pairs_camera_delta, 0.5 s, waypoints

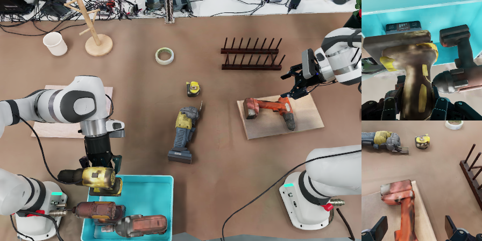R 434 -144 1072, -62 23 75, 17 -90 41, 88. L -255 208 836, 8 97 22, 99 -4 -16, 47. Camera 1072, -1 -42 -91

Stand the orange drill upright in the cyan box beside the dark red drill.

R: position x=+82 y=+50 z=+7 rotation rx=-0.3 ry=-1.7 rz=-2.4 | L: position x=+0 y=+0 z=+0 grip=-40
